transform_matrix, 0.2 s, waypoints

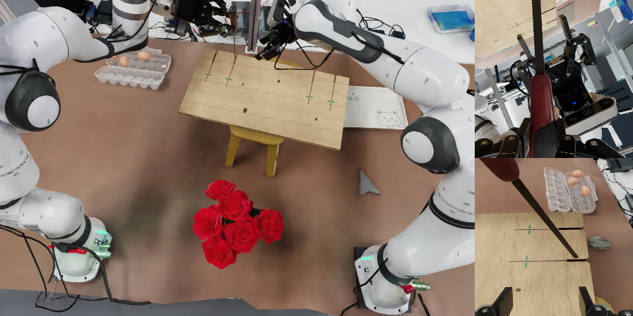R 616 -34 375, 10 64 -77, 99 -16 -1, 70. L 586 58 504, -8 -97 -22, 90 -17 41, 30. Camera -206 -18 1196, 44 3 -90, 9 -100 2
right matrix: 0.127 0.987 0.096 0.616 0.755 -0.159 0.636 -0.034 0.643 -0.008 -0.766 0.375; gripper: 0.070
left matrix: 0.434 0.897 -0.081 0.586 0.162 -0.167 -0.973 0.058 -0.886 0.409 -0.218 0.504; gripper: 0.030

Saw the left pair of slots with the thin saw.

right matrix: 0.126 0.987 0.101 0.619 0.757 -0.161 0.633 -0.035 0.641 -0.003 -0.767 0.374
left matrix: 0.399 0.912 -0.096 0.589 0.112 -0.152 -0.982 0.045 -0.910 0.381 -0.163 0.518; gripper: 0.000
